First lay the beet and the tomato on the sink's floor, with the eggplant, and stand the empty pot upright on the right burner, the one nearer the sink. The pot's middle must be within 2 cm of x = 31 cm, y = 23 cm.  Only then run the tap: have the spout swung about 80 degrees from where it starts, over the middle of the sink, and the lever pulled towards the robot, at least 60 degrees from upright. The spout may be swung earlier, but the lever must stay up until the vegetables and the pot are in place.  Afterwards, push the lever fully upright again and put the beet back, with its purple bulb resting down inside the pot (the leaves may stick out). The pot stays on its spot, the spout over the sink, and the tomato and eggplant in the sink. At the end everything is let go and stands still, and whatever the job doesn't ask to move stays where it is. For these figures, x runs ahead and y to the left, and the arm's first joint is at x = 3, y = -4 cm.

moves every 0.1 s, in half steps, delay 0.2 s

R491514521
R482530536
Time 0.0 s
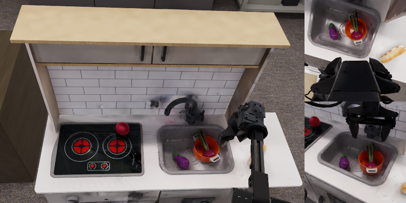C552 R572682358494599508406497467056

R475540543498500499485
R473542542498498499485
R476542537494496498492
R478542534491494496500
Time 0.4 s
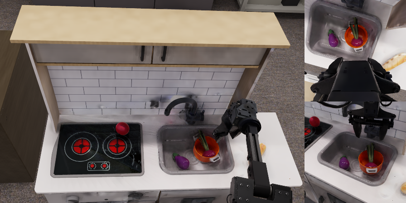C552 R568688365494599509405497468046

R482542531489492495500
R483540530489492495500
R485536526490494493500
R485534524490494493500
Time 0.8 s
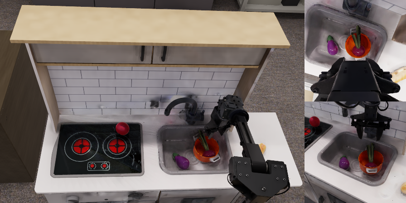C552 R565696372496600503407497464042

R488530518487494494500
R491530513487494494500
R494518506493496496500
R493514503493496496500
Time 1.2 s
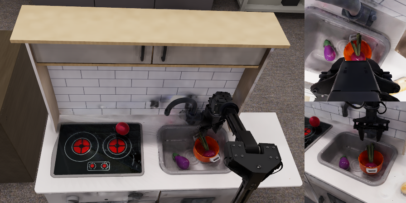C552 R562702377500600497408499460042

R494514506492496495500
R495514504491496496500
R496512502489494495500
R497512501487492494500
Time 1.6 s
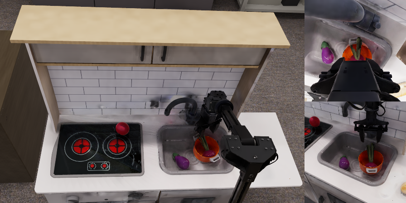C552 R562705379503600493409499458042

R497512501487492494500
R496512500488492492500
R496510500488492492500
R497506498492494497500
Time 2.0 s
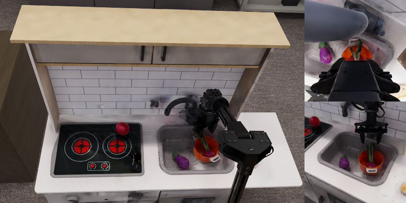C552 R561708380507599486411500454042

hold
hold
hold
hold
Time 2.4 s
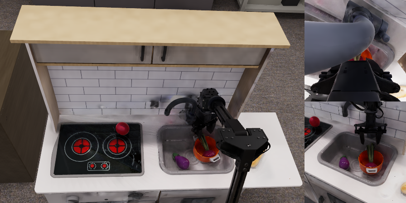C552 R561709380509598483412500452042

R500520496
R500538496
R501546498
R502544497
R502526494498500499460
R500512496498500499460
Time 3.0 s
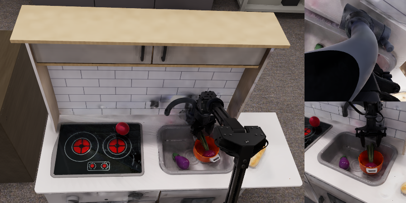C552 R561714382509598484413500451042

R500504496498500499472
R500504496500500500477
R502504497500500500477
R501504498500500500477
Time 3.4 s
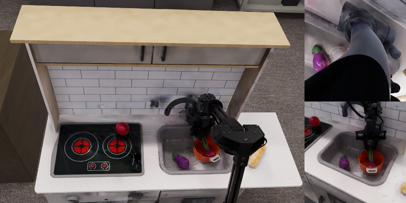C552 R561716381509598483413500451023

R500484500508502505490
R501464503518502509490
R501448506525500514490
R498438506529500518490
R501444506525502514490
R504458505518502509490
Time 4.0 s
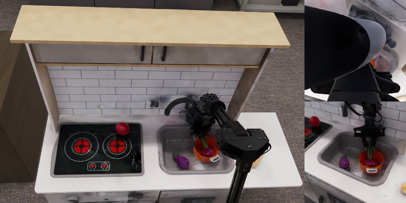C552 R559711382503600493413499450023

R502476504510502507490
R504490500
R503496499
hold
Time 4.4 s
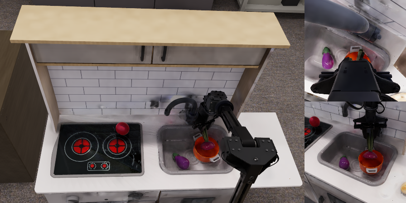C552 R559704382498600504413500451023

R503496499
hold
hold
hold
hold
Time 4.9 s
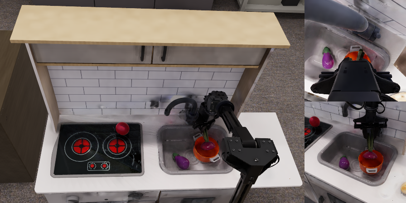C552 R560704382497600504413499451023

hold
R494488498504492505490
R488474497506484509490
R472468496514476511490
R457470493516472515490
R449484491516470515490
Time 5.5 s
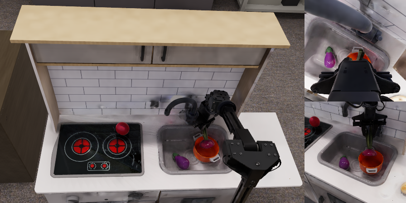C552 R557700382490599509419497442023

R447496490516470515490
R445506486516470515490
R448514485516470515490
R452520486514468516490
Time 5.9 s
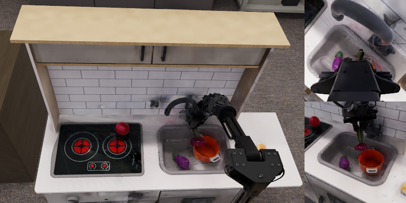C552 R549698381478596517430496428023

R457526486511470516490
R462530489512470515490
R464532489514470516490
R473532490514472516490
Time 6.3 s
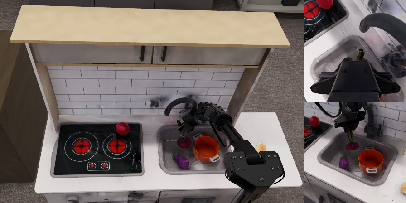C552 R540701379462590523448500414023

R482536491512474515490
R490540493507482512490
R496544495503488507490
R501538498
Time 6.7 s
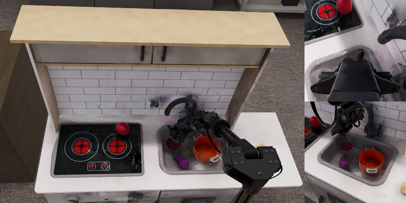C552 R534706378447581523468507405023

R499532497
R501516498497500501521
R499504497497500501521
R504478498500500500517
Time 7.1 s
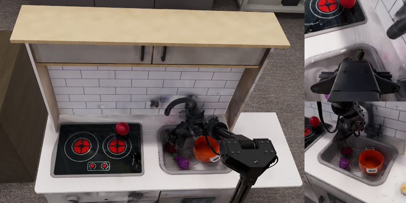C552 R534712378444580523472507404024

R507460497
R509450497
R511440498
R511450498
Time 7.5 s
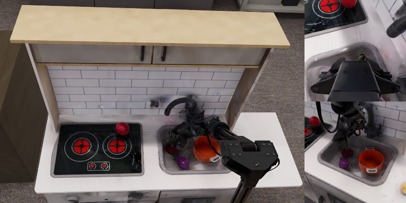C552 R535710376445581521472505404043

R509458504
R505476503
R502490504
R499496502
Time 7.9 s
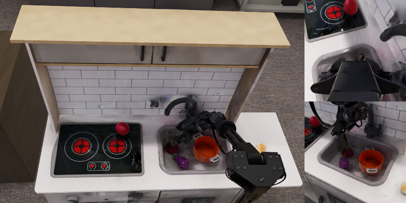C552 R537702375444580521472505404043

R499496502
hold
hold
R499496502
hold
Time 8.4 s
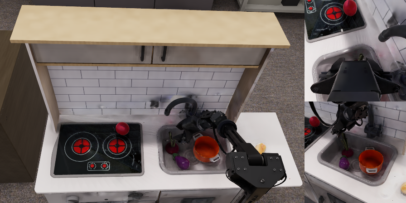C552 R537701375444580521472505404043

hold
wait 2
R472494499
R446486499501498498500
R431482496500504496512
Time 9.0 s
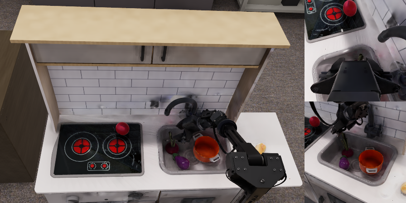C552 R537701375444580521470504405043

R427482496496512495513
R427488498491518492507
R430494505488524490500
R434496507488526490500
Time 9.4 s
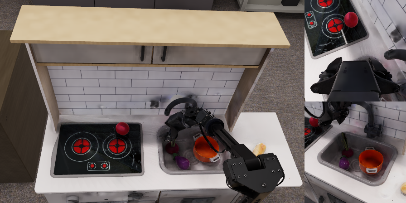C552 R525698375449583521461500408054

R435494508488526490500
R440502509486526489500
R443504511488526490500
R447506509485526490500
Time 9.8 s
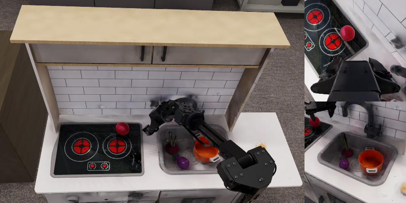C552 R514695377461589525440496420054

R451508509485526490500
R456510510486528489500
R459512509486528489500
R462514507485526490500
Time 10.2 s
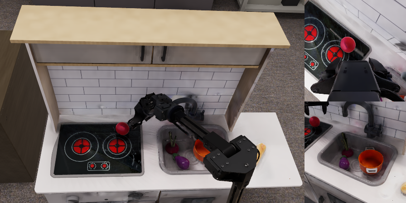C552 R505695380473594522423493437054

R468516505485526490500
R478512500490514493500
R481514500490516493500
R483514501488524492500
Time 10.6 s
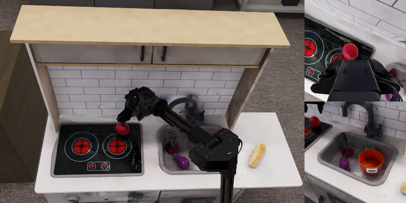C552 R499696382483597517411492455054

R484512499492514495500
R485512497488516492500
R487512499486526489500
R486514500486528489500
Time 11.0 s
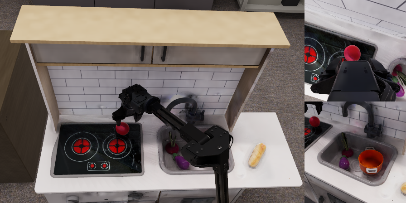C552 R497698383489599512405494469054

R485516497485528490500
R488514497488522492500
R489512495492514495500
R492508495494506498500
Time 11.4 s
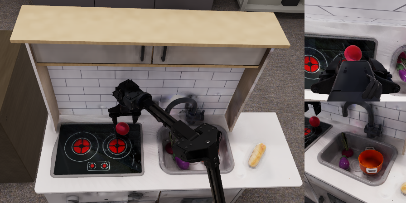C552 R495699383498600503400498491054

R492506495
R495506497
R496504495
R494504494
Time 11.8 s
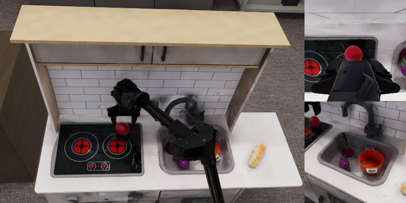C552 R495700383500600501400500497054

R496506495
R496504495
R497502498
hold
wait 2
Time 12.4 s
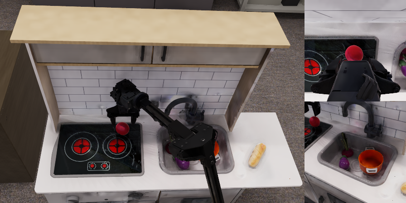C552 R495700383500600500400500496054

hold
R498516499
R500534500
R501542498
R502542497
R502538497
R501536498
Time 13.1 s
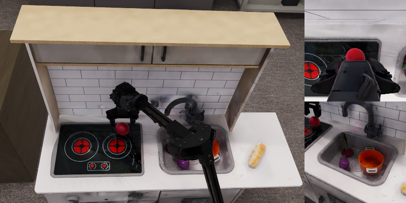C552 R494704384499600502400499496054

R501524498499498497460
R502512497499498497460
R502506497500500500460
R502506497500500500460
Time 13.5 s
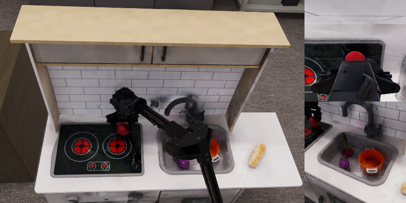C552 R494709384500600501400500496042

R501506498500500500460
R501506498498500499460
R500476500
R500446500502500501490
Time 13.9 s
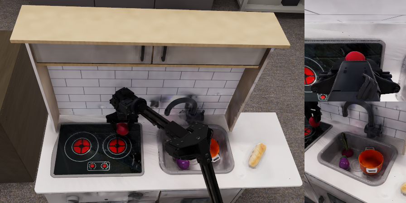C552 R494709383500600501400500496040

R499440502
R498446503
R497460505
R498482503
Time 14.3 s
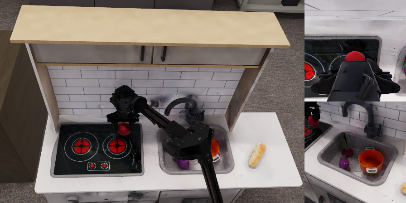C552 R495705382502600498400502496040

R499490502
R499492502
R499492502
R499492502
R499492502
R499494502
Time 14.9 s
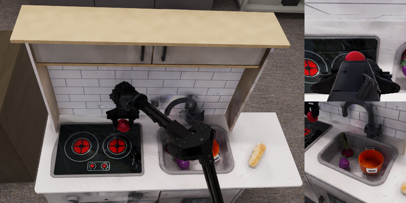C552 R495702382502600499400501496040

hold
hold
hold
R524490499500510500490
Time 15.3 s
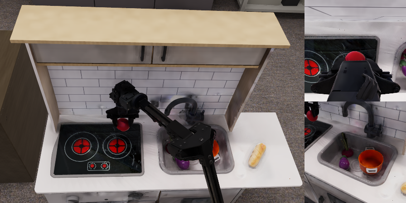C552 R494702383501600499400501496040

R548480495500520500490
R568484491500528500490
R579498489500530500490
R572504492500526500490
R570502491500528500490
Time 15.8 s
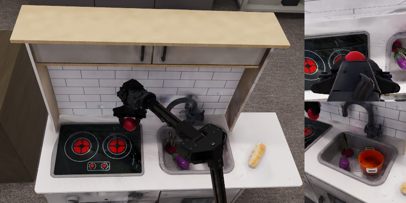C552 R502697380501600500400501507040

R575504487500532500490
R569506490500528500490
R569504490500528500490
R575506487500532500490
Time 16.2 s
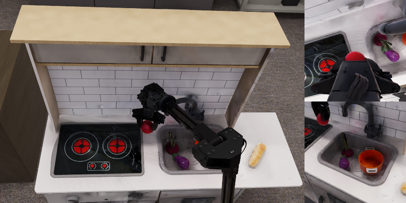C552 R517697378501600500404501528040

R563504488500528500490
R561506490500528500490
R570508488500534500490
R556506491500528500490
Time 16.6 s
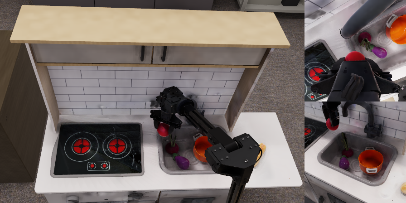C552 R528698376501600500410501544040

R556512494500530500490
R566520490500536500490
R565542487497542501490
R556556491496542500490
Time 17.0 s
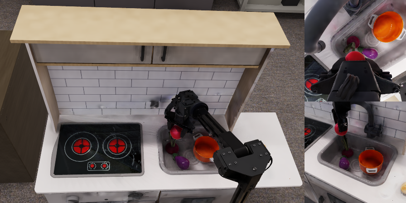C552 R539699374501600500421501561040

R537562491496538500490
R523562494497534501490
R515566491496520500490
R513566491496508500490
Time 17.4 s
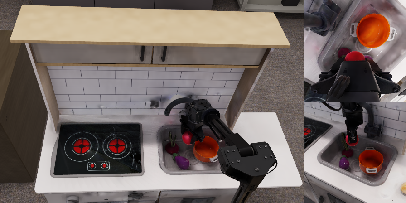C552 R547707374501600502441499581040

R507562493
R505560492
R505548492
R507538490
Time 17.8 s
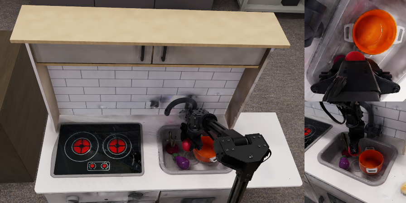C552 R549718374501600502445499584040

R504520493497502501514
R504508493497502501510
R505476496500502500508
R504450498
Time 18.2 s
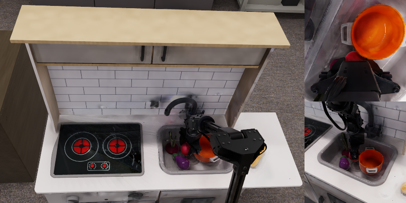C552 R549723374501600501445500584045

R503446499
R504448500
R505470503
R505492503
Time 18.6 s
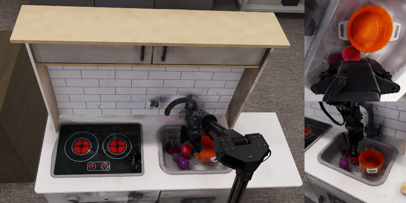C552 R549716372501600497445503584049

hold
R504500500
hold
R506502499
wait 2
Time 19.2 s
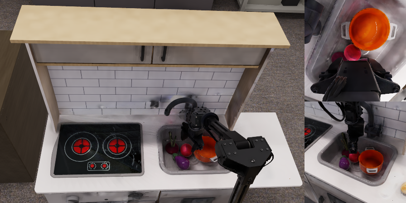C552 R549714372501600498445502584049

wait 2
R506500494502510501500
R513502487500520500500
R520500484500530500476
R522502481500536500476
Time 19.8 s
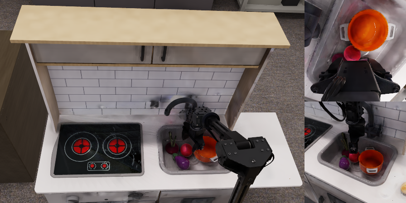C552 R550713372501600499452501588049

R524500482501538498487
R521502483500538500500
R519504486502536501500
R519506486500538500500
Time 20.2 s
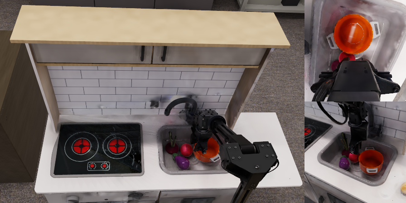C552 R554713369501600499475502597026

R515506488500538500500
R512506489500538500500
R509508489500538500500
R507508493503536499500
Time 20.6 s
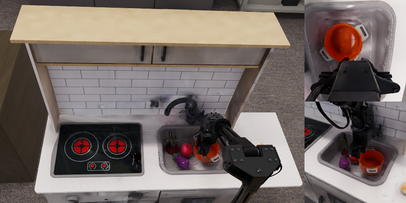C552 R557713367501600498503502600026

R504508493500536500500
R504508493500536500500
R504508493500536500500
R504510493498536499500
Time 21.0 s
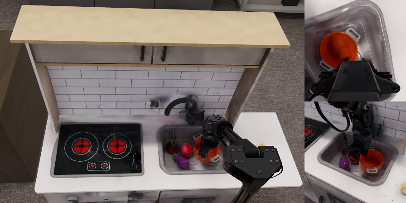C552 R559714366501600499531501595026

R503510495500528500500
R503508495500520500500
R500506496500510500500
R499504497
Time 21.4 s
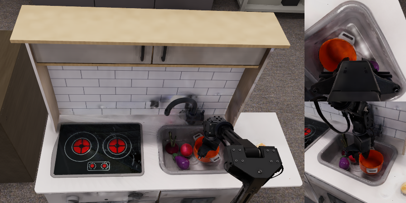C552 R559715366501600499552500585026

R500504496
R500504496
R499504497
R500504496
hold
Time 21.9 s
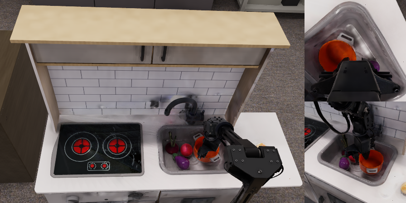C552 R559715366501600499555500584026

hold
hold
hold
R500518500
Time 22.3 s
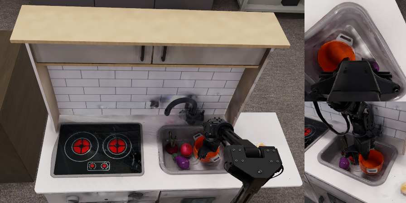C552 R559715365501600499555501584026

R499536502
R500540500
R499542494
R499524494496500500473
R499508497496500500473
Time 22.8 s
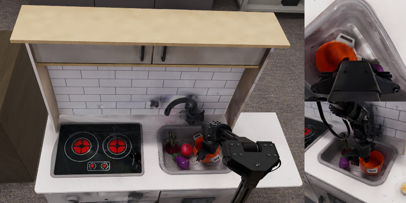C552 R559721366501600501555498584026

R500502500499500502487
hold
hold
hold
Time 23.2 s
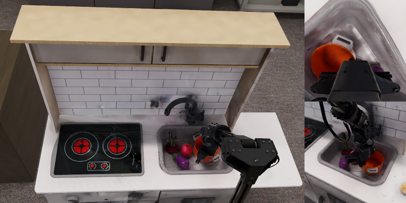C552 R559723366501600501556499583004

R500470500
R501438503501500498496
R500430504
R501432510507500500496
